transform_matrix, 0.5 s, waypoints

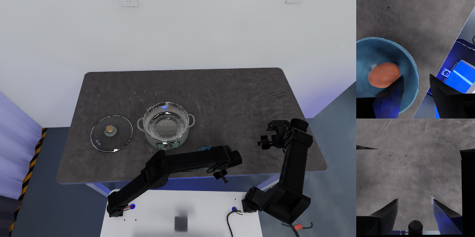R 250 -405 162, 41 2 -91, 4 -100 0, 54. L 172 -153 50, 22 -7 -97, -87 -46 -16, 38. Camera -122 46 986, 53 -3 -85, -3 -100 2
right matrix: 0.909 0.039 0.415 0.250 0.034 -0.999 0.020 -0.405 0.415 -0.004 -0.910 0.162; gripper: 0.054
left matrix: 0.437 -0.873 0.217 0.172 -0.885 -0.460 -0.067 -0.153 0.158 -0.163 -0.974 0.050; gripper: 0.038

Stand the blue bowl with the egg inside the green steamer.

right matrix: 0.909 0.039 0.415 0.250 0.034 -0.999 0.019 -0.405 0.416 -0.003 -0.909 0.162
left matrix: 0.433 -0.875 0.215 0.174 -0.888 -0.456 -0.066 -0.153 0.156 -0.162 -0.974 0.045; gripper: 0.000
